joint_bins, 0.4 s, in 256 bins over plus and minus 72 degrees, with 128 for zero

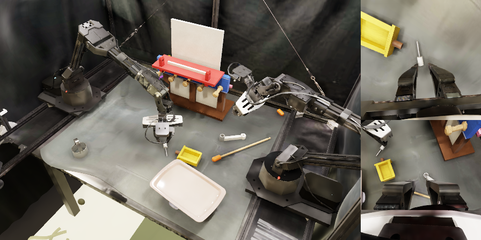R joints -17 -55 51 -1 58 0, 65 -266 214, 18 54 -82, 96 -29 2, 18. L joints -2 32 -5 -8 60 58, -34 -19 27, -13 -6 -99, -55 83 2, 24. Camera -682 -461 855, 64 36 -68, 49 -87 0

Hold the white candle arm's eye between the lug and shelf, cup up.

128 128 128 128 128 128 83 128 127 127 128 131 127 103
